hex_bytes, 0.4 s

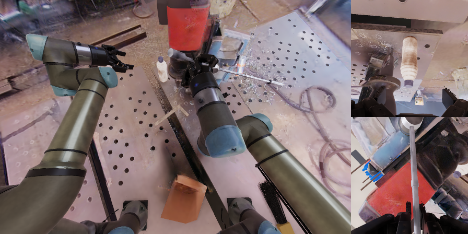R 61 328 291, -15 27 95, -66 69 -30, 14. L -234 496 426, 67 63 40, -51 1 86, 87. Camera 782, 1 97 25, 100 -1 0

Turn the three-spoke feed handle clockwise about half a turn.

9254C672D8147F9D1BD7C87782769E800800800013
